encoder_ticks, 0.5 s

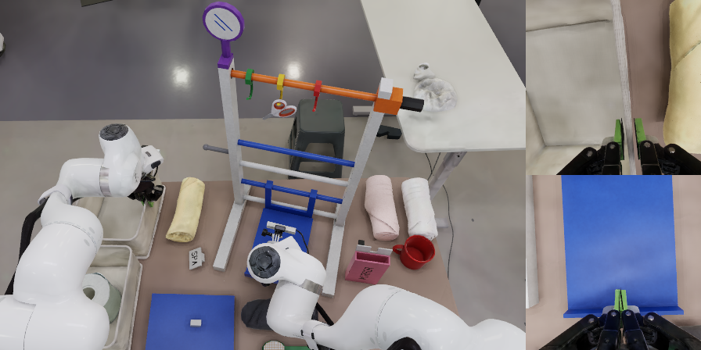R joints 25 1 20 -129 -27 137 80, 428 -43 92, 33 -9 -94, -25 -97 0, 0. L joints -17 16 14 -100 -4 116 3, 630 348 127, -1 0 -100, -9 -100 0, 16. Camera 3 -10 1233, 55 0 -84, -1 -100 0
2328,2063,2277,575,1740,3609,2959,0,1851,2230,2203,906,1998,3367,2083,16

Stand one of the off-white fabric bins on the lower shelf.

2310,1980,2261,534,1792,3602,2848,0,1853,2215,2202,936,2003,3321,2081,0
